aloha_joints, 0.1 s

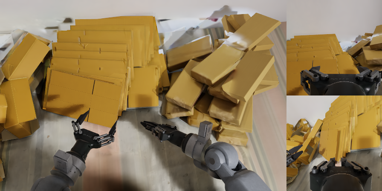R joints -44 56 -24 93 74 -25 -12, 459 87 97, 33 88 -34, 57 -48 -67, 16. L joints 109 -73 -35 -130 -17 14 -1, 423 222 171, 95 -14 -26, -15 -99 1, 102. Camera 101 6 995, 46 11 -88, 23 -97 0
[1.902, -1.270, -0.607, -2.261, -0.293, 0.250, -0.023, 1.00, -0.761, 0.975, -0.420, 1.621, 1.289, -0.438, -0.210, 0.16]

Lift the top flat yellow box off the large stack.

[1.902, -1.270, -0.607, -2.261, -0.293, 0.250, -0.023, 1.00, -0.692, 1.020, -0.491, 1.512, 1.316, -0.409, -0.286, 0.16]
